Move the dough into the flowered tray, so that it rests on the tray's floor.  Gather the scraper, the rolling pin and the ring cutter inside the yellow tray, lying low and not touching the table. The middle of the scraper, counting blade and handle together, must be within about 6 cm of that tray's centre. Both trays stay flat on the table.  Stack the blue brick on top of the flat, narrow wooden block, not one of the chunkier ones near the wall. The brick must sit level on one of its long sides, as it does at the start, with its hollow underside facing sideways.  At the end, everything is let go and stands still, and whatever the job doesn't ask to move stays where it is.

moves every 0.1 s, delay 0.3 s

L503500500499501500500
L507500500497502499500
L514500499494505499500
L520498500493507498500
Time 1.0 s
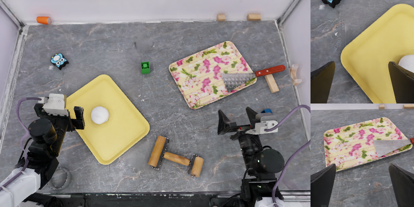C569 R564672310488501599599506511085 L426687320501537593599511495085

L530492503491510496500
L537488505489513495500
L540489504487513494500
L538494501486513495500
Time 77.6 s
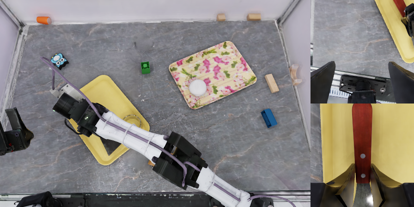C569 R440699313462582543572498569023 L408648286491582556598499517084

R496508500
R497507500
R497507500
R498507499
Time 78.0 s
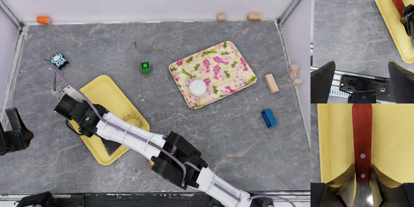C569 R440701313462582543572498569023 L408648286491582556598499517084

R498507499
R498507500
R498506500
R497505500
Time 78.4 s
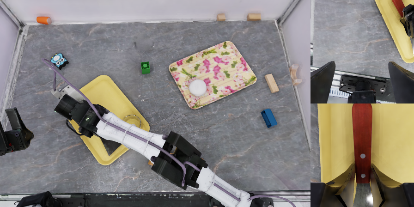C569 R440701313461582543572498569023 L408648286491582556598499517084

R497505500
R497505500
R497505500
R497505500
R497505500
R498504499
R498502500
hold
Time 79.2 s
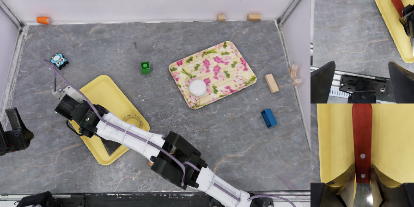C569 R440702313461582543572498569023 L408648286491582556598499517084

hold
hold
R499501500500500501538
R500501500500500501538
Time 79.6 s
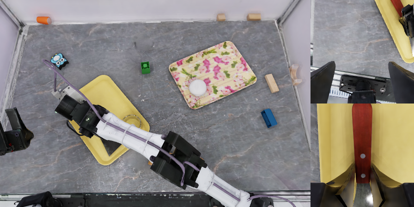C569 R440702313461582542572499569023 L408648286491582556598499517084

R500502500500500500535
R501501499
R502500499
R502501499
R502501499
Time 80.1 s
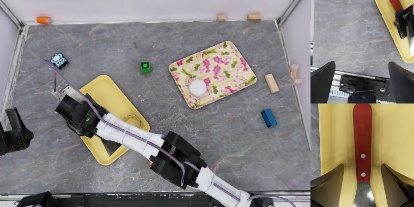C569 R439702314460581543572499569059 L408648286491582556598499517084

R502501499
R502501499
R502494499
R502488499
R504474498
R505460497
R515453493500498500500
R525450488500497500500
R538456482500495500500
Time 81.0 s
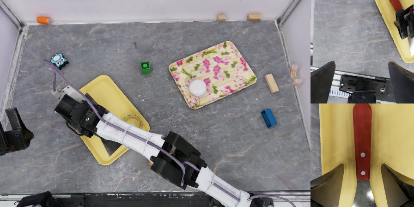C569 R439701314460581543572499569059 L408648286491582556598499517084

R542457481501493502500
R540461484502493504500
R536468487503492506500
R535476490504492507500
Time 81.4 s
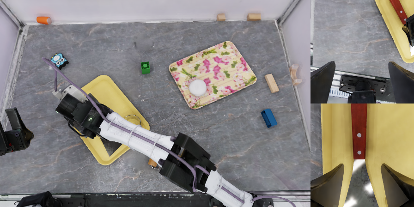C569 R445695310462583540571498571059 L408648286491582556598499517084

R538481490504492506500
R525481496504494506500
R522479496504494507500
R524480495504493507500
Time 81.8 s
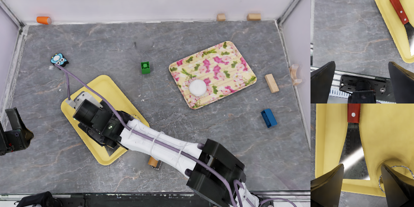C569 R461690301460584536565499576059 L408648286491582556598499517084

R537485489503493506500
R528483494503494505500
R525481494504494506500
R525483493504493506500
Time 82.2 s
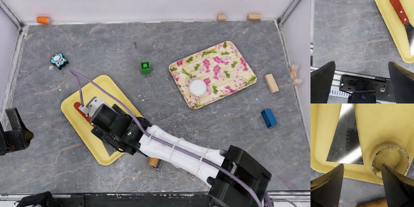C569 R470689297456583534560499580059 L408648286491582556598499517084

R537490486503492504500
R529489491502494504500
R527486492503494505500
R528488491503493505500
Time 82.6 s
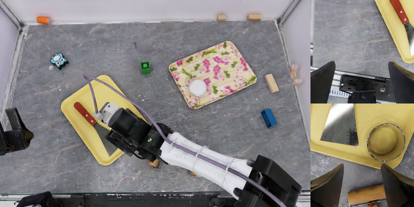C569 R480688292453582532556500583059 L408648286491582556598499517084

R538493485502492504500
R529492489502493503500
R527491489502493504500
R529495487502492503500
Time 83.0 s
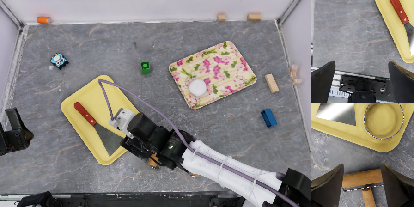C569 R489687289450581531552500585059 L408648286491582556598499517084

R538500483501492502500
R530498487501493502500
R525497488500493502500
R523502488499493500500
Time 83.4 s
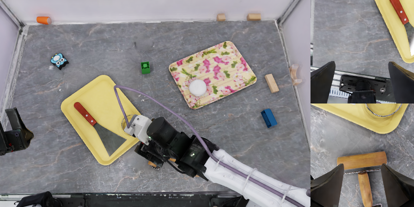C569 R500686284446579529547500588059 L408648286491582556598499517084

R526506486498494499500
R524505486498495499500
R520503487499495499500
R516504489498495499500
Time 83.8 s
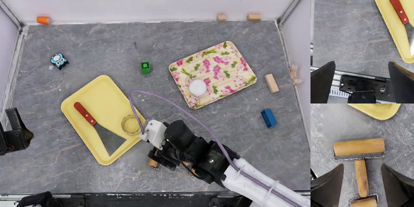C569 R508685281443577528543499590059 L408648286491582556598499517084

R515505490498496499500
R514505491498497499500
R514505491498497499500
R513504491498497500500
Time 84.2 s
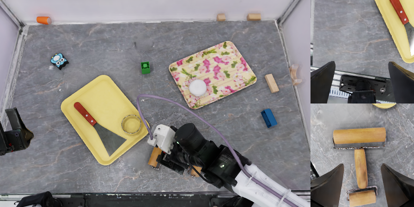C569 R512686279442577526540499592059 L408648286491582556598499517084

R512504492498497500500
R510504492498497499500
R507503493498498499500
R505502494497498499500
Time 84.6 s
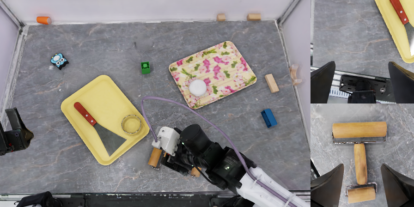C569 R515687278441577526539499592059 L408648286491582556598499517084

R505502495497499499500
R505502495
R504502495
R504502496
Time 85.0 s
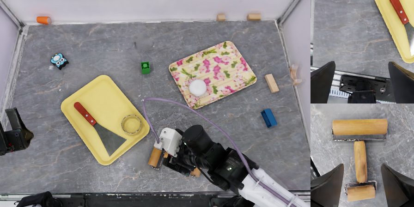C569 R516687277441577525538498593059 L408648286491582556598499517084

R504501496
R504501496
R504502496
R504501496
R504501496
R504501496
R504501496
R504501496
R503501496
R502500498
hold
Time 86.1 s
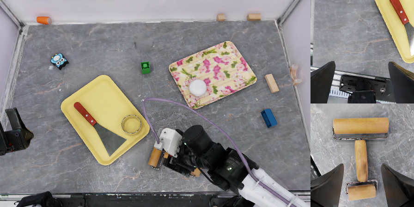C569 R516687277442578524537499593059 L408648286491582556598499517084

hold
hold
hold
R498505501
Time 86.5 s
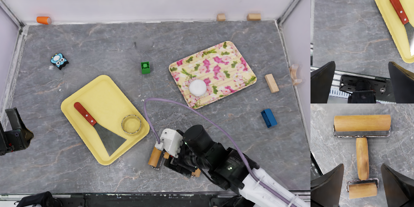C569 R517688276442578523537501593059 L408648286491582556598499517084

R496511501
R494520502
R492526503
R492519505
R491515506503500503500
R491511506504500504500
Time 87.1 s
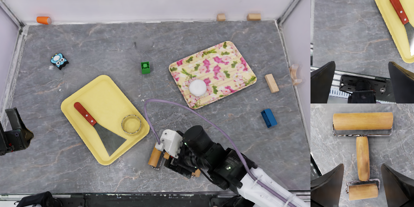C569 R518691276443579522537501593059 L408648286491582556598499517084

R492512505503500503500
R494513504
R493510504
R494510503502500502500
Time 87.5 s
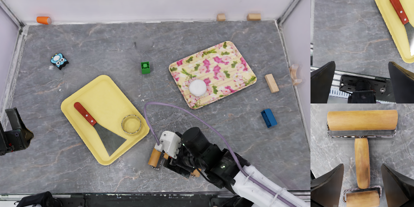C569 R517697276443579522537501593059 L408648286491582556598499517084

R494508503
R495508503
R495508503
R495507502
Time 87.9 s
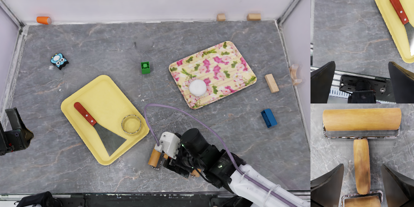C569 R517700276443579522537501593059 L408648286491582556598499517084

R495506502
R495504502
R496503501
R497502501
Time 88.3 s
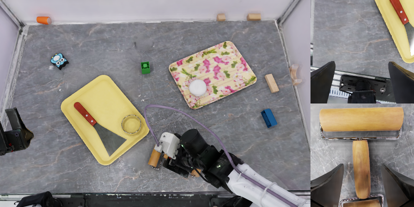C569 R517702277443579522537501593059 L408648286491582556598499517084

R497502500
R497502500
R497502500
R497502500
